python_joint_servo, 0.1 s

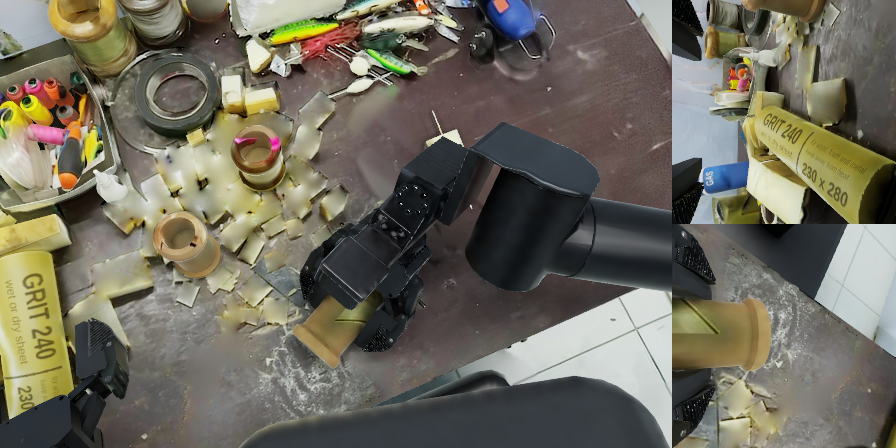R joints -22 -43 50 -128 14 34 79, 252 -25 26, -26 50 -82, 89 45 -1, 59. L joints -39 96 -85 -160 -104 10 -71, 329 258 167, 81 9 -57, -10 99 1, 82. Camera 155 17 784, 27 -11 -96, -38 -92 0
right.servo_j([-0.391, -0.744, 0.866, -2.230, 0.249, 0.602, 1.375])
right.gripper.move(0.059)
left.servo_j([-0.673, 1.670, -1.487, -2.797, -1.817, 0.179, -1.247])
left.gripper.move(0.082)

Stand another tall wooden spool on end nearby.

right.servo_j([-0.459, -0.744, 0.895, -2.299, 0.323, 0.622, 1.426])
right.gripper.move(0.017)
